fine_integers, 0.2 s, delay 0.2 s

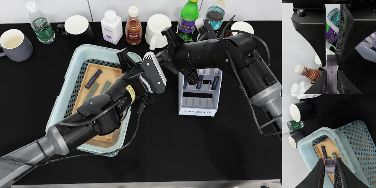R 346 -76 276, 42 51 -75, -59 -47 -65, 13. L 335 -45 266, 74 -50 -45, -66 -45 -60, 13. Camera -5 4 856, 40 -3 -91, -6 -100 1
34570,-7562,27648,-22221,10006,-2457,1269,33544,-4537,26614,-20533,16111,-16074,1259

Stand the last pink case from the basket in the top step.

34825,-8485,27944,-22801,9611,-2873,784,32875,-3626,26531,-21465,15495,-15735,3676
